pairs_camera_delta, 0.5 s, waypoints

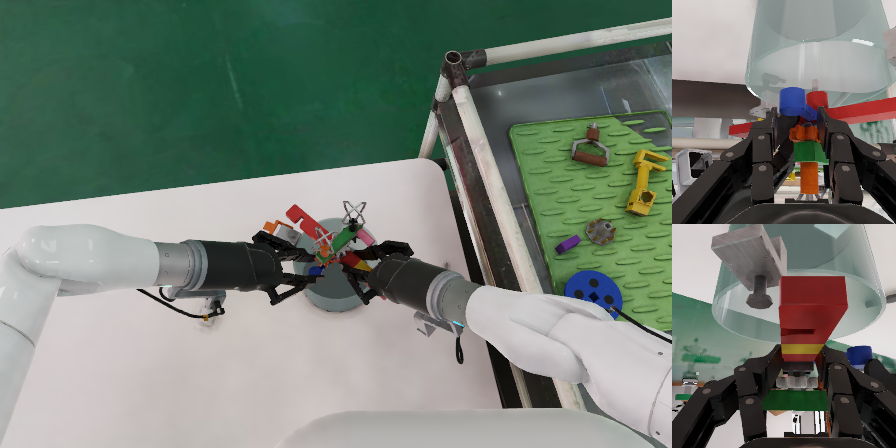R 27 64 925, -53 -15 84, -67 67 -30, 26. L -37 75 908, 67 8 73, -31 -87 38, 32. Camera 1037, 0 -40 -92

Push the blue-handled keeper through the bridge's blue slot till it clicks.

R: position x=+0 y=+0 z=+0 grip=-26 | L: position x=-24 y=-2 z=-24 rotation rx=-0.1 ry=-0.2 rz=+0.1 grip=+1
